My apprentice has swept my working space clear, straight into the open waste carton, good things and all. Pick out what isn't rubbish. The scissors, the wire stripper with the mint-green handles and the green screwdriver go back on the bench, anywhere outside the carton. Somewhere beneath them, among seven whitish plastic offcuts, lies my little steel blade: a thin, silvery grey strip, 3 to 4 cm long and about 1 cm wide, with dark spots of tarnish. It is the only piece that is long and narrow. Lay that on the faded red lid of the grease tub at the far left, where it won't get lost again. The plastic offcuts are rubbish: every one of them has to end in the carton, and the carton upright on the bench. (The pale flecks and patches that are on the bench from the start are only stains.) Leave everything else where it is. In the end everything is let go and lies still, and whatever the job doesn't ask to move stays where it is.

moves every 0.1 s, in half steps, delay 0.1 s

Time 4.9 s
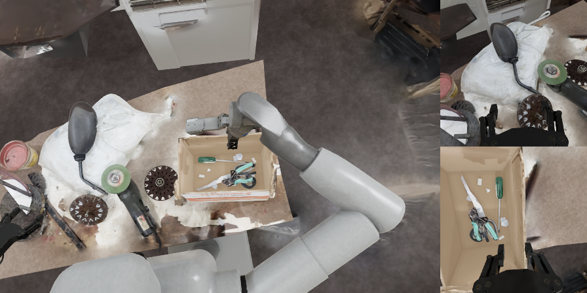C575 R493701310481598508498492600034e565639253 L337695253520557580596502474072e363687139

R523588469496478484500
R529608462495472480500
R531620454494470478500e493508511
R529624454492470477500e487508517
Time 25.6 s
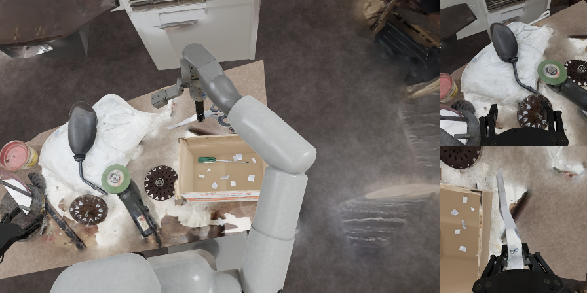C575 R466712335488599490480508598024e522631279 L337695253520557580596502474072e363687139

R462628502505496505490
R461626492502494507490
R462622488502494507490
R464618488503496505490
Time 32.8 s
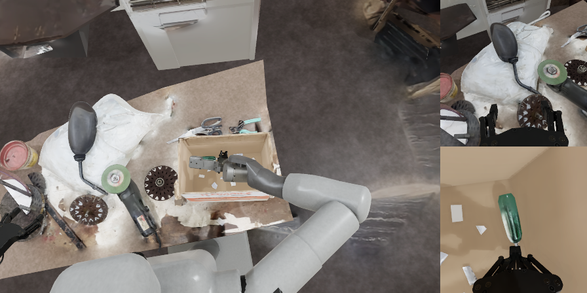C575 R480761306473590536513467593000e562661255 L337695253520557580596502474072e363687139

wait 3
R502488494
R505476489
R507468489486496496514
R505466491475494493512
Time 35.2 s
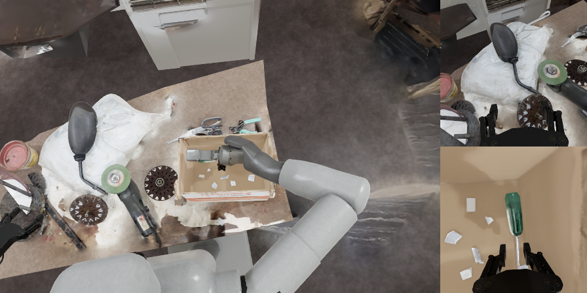C575 R481755304477596515504486599028e559654260 L337695253520557580596502474072e363687139

R499520498
R501520496
R499520496
R501520496
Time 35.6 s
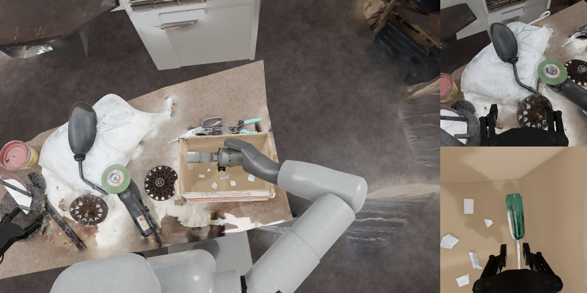C575 R480758304477596516503484599027e558656261 L337695253520557580596502474072e363687139

R501514496
R501508498
hold
hold
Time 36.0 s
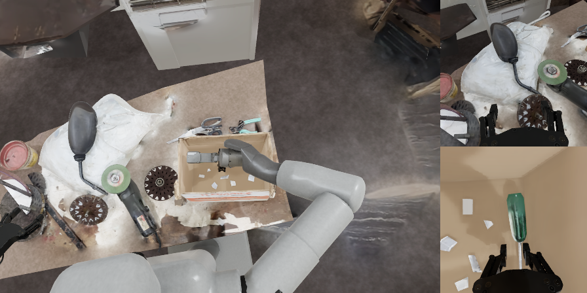C575 R480760304477596516503484599027e558657261 L337695253520557580596502474072e363687139

hold
hold
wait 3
R501502496496502501500
R500502492494502500500
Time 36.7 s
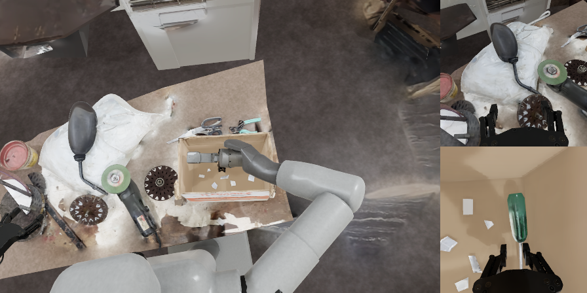C575 R480760304477596516503485599027e558657261 L337695253520557580596502474072e363687139

R501504488490504499500
R500504485485506500500
R500506485484506500500
R500506485485506500500
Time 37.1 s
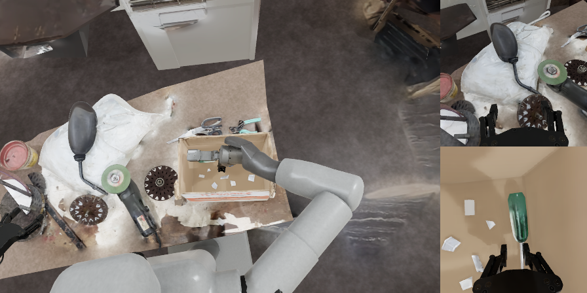C575 R480761303477597510506491599026e557657262 L337695253520557580596502474072e363687139

R500506485487506501488
R499508487492506500488
R500508492496504501478
R501506498498502499485
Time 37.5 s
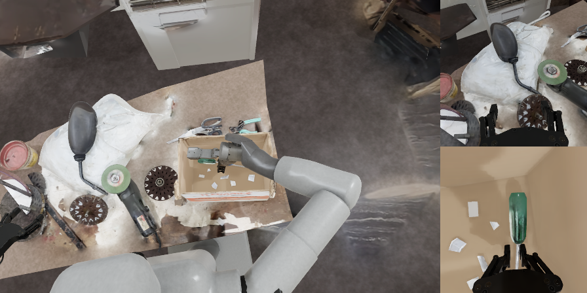C575 R480762301477597504510498599011e556658263 L337695253520557580596502474072e363687139

R502504499498500499494
hold
hold
hold
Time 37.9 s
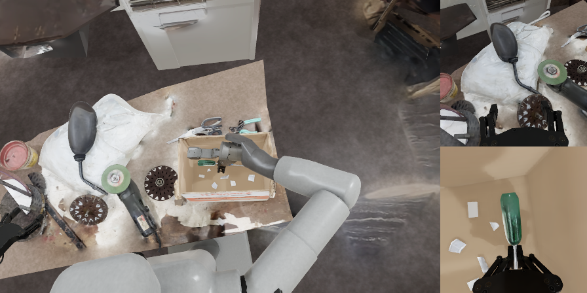C575 R480762301477597504511499599005e556658263 L337695253520557580596502474072e363687139

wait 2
R501488498
R501474498
R502462501
R501456504
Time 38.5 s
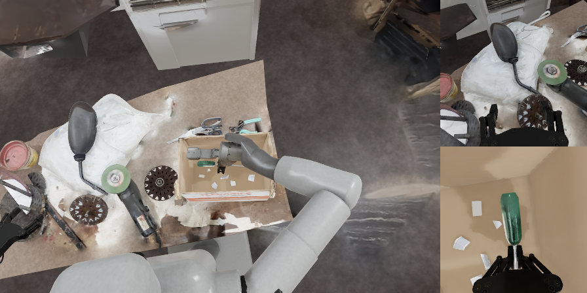C575 R480760300477597503510499599005e556657263 L337695253520557580596502474072e363687139

R501440502504500501496
R502424501
R504408501506500500496
R503398503506498500496
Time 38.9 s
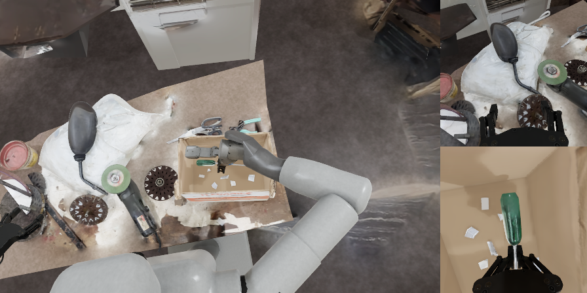C575 R481748299478597504510499599005e560652260 L337695253520557580596502474072e363687139

R503394503506498502496
R507394504506498502496e522472471
R509390505508498500496e522474471
R507384504508498500496
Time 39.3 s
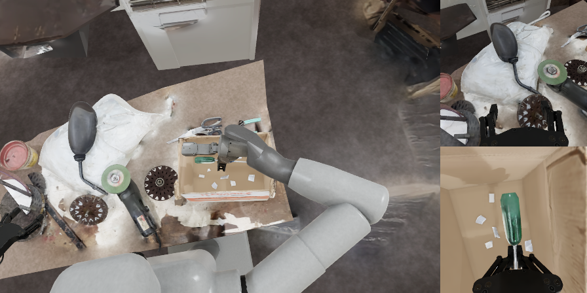C575 R483729298478597505508496600005e564645255 L337695253520557580596502474072e363687139

R507386504506498502496
R509392506506500502496
R508416508508500500496
R504436507506500500496
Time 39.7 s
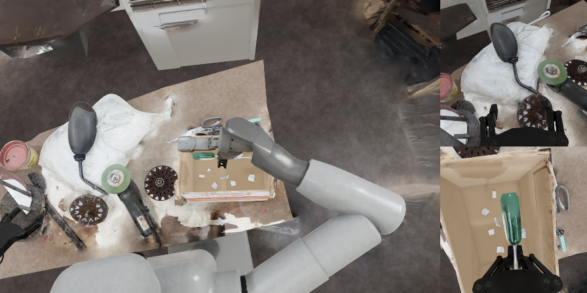C575 R484709298478597508507494600005e566639251 L337695253520557580596502474072e363687139

R503466503
R501486504
R502496501
R502496501
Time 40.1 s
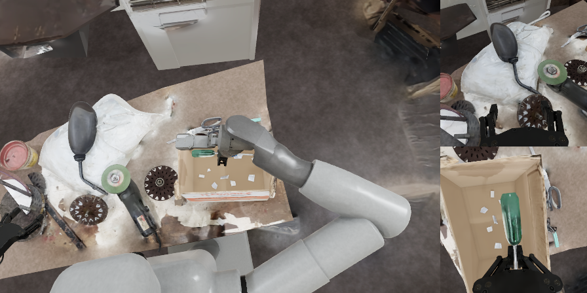C575 R485703298479597509507492599005e566637250 L337695253520557580596502474072e363687139

hold
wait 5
R500504531496504499496
R500510562492506500496
R498518599488510499496
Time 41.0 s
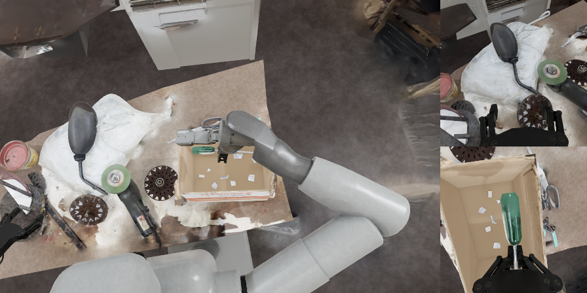C575 R485703302479597508509493599005e564636253 L337695253520557580596502474072e363687139

R499526620484514498496
R500546624488512497496
R503564621490510497496
R508590602499502498496
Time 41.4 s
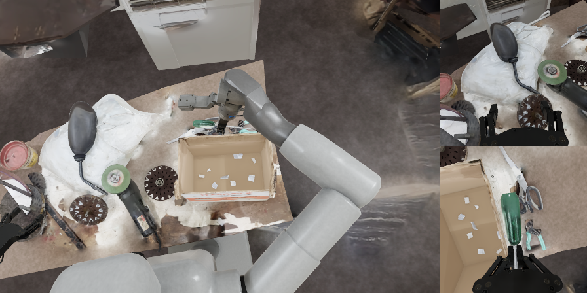C575 R485709326480598502516501599005e552636265 L337695253520557580596502474072e363687139

R509608589508494500496
R511622573510492501496
R510624569510492501496
R507624566510492501496
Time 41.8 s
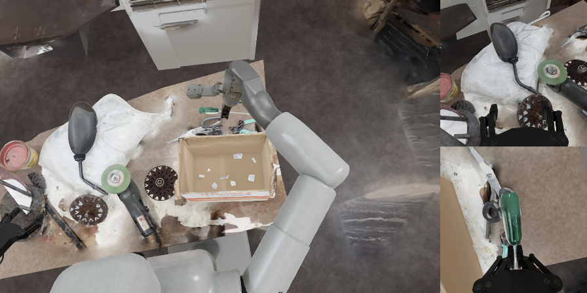C575 R487729345479598508513495599005e542645274 L337695253520557580596502474072e363687139

R507622566510492501496
R507604552508494500496
R506588541506496500496
R500566523
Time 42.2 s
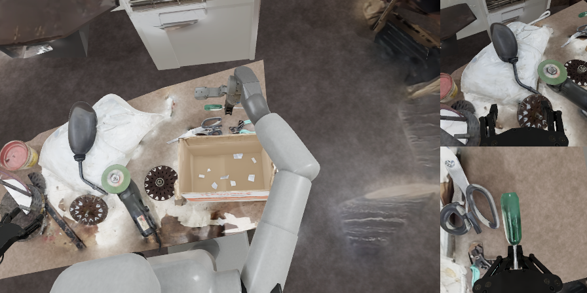C575 R489750357479597514507487599005e531657278 L337695253520557580596502474072e363687139

R496552507
R496542501
R494542498
R495528497499498502514
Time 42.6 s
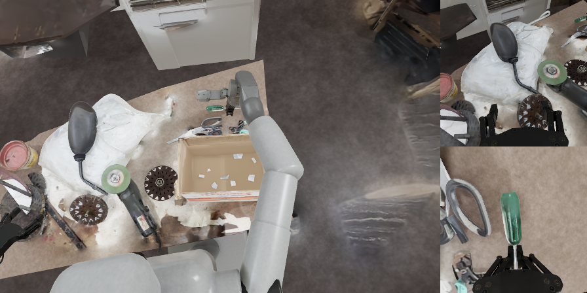C575 R490760360479597515507486599005e524664279 L337695253520557580596502474072e363687139

R495512497499498502513
R494502498499500502511
R494504498
R494504498
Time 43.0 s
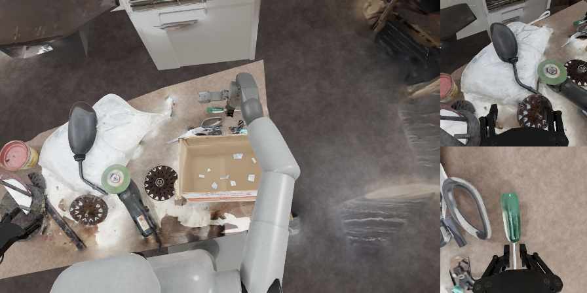C575 R490762360478597515506486599017e523665279 L337695253520557580596502474072e363687139

R495504497
R497502497
hold
hold
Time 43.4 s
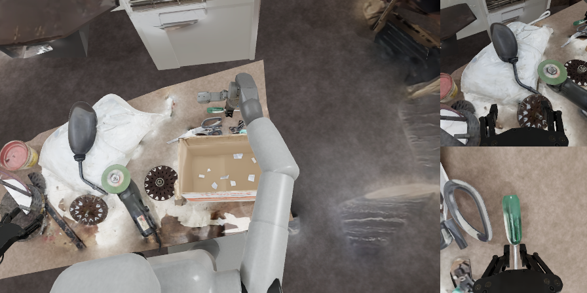C575 R489762359478596514506487599017e523665279 L337695253520557580596502474072e363687140

hold
R502472501 L525502521503506497500
R502446501 L553502543506512493500
R523422500502502501500 L587504569511520490500
R543420493504504501500 L606504584513522489500e470518535
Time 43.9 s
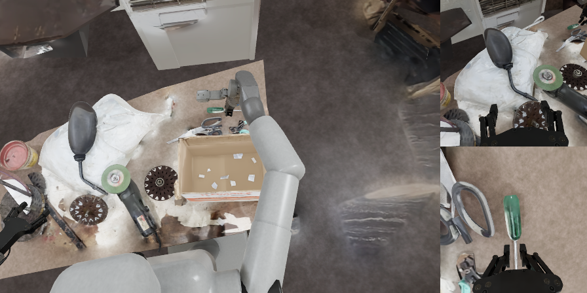C575 R489756358478597514506488599017e527662278 L343696259526554580595500469072e361689142

R571420484504506501500 L618504592514526487500e461518545
R582424479501508502500 L623508589514528487500
R587428476501508502500e585470454 L629508584514528485500
R585430477501508502500e575478452 L635506578514528485500
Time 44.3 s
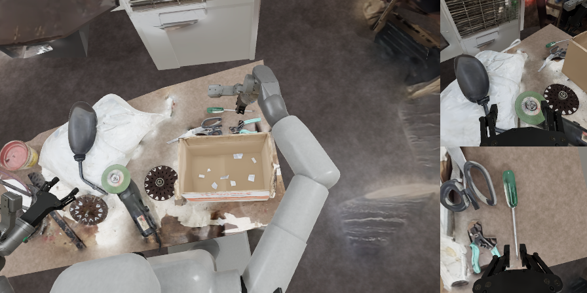C575 R503742354477596515511487599017e543653273 L366697277543543579589496454072e354693152

R560442483501506504500 L641508563509534496460
R546456490501506502500 L644512551502538507460
R522478496 L645512537494544521464
R510490501 L647514525490548530483
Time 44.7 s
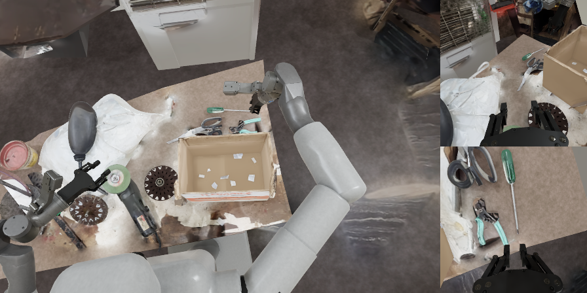C575 R515732351476596516516487598017e553649266 L394700289561540568575498434036e344694169

R499496502 L646512512491548535493
R499496502 L645512506491546535500
R499496502 L652508504491548535500
R499496502 L665506503491552535500e551482721
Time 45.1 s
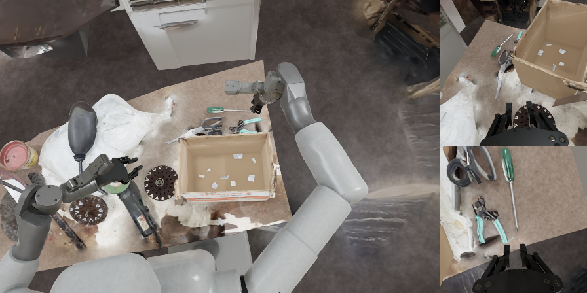C575 R515732351476596517516487598017e554649266 L421704291567559544551505414025e336689201

L669506502492554537500e573454722
L663510500492552537500
L647522500490550537500
L634538501490548537500
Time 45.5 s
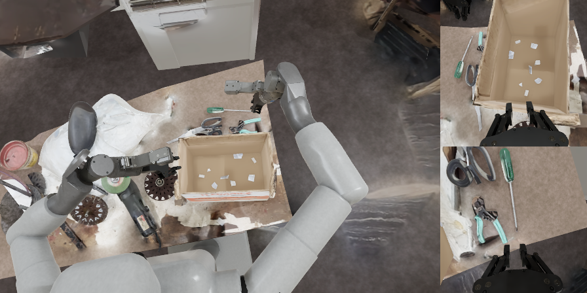C575 R515732351476596517516487598017e554649266 L453707291562577514516505401025e351682240

L616564500493526533500
L600586498494506529500
Re500488500 L575612489494492523500
Re499488502 L559624487497484520500
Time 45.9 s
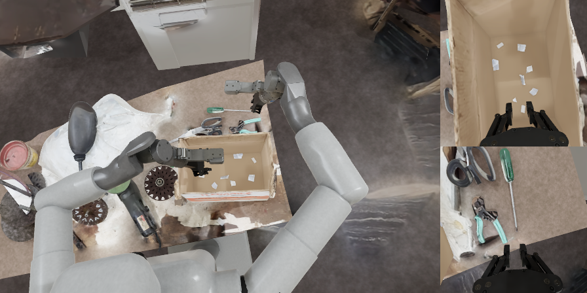C575 R515731351476596517516487598017e554649266 L476721290545589502501501400025e375673259

L539630486496482522500
L532624490498484522500
L523596492498488516500
L518574488497492510500
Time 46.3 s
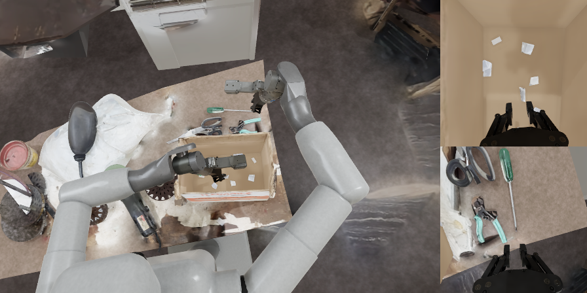C575 R515731351476596517516487598017e554648266 L485744288533594505513500401025e389675261

L510538494498496506500
L503514495
hold
hold
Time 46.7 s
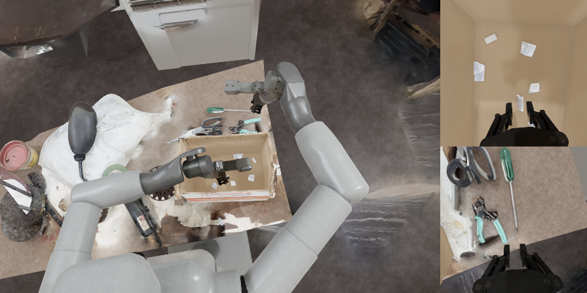C575 R515732351476596517516487598017e554648266 L487751287530595505515500401025e394678261

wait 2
L497518495
L494536490501504498500
L494538490
L494528492e499490504
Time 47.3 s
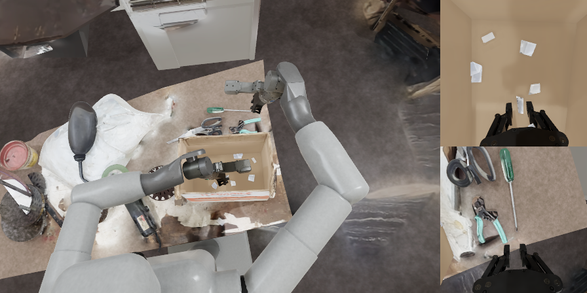C575 R515731351476596517516487598017e554648266 L486755286530595505514500401025e394679260

L499518496e502482507
L494516507
L499514504
L500514500
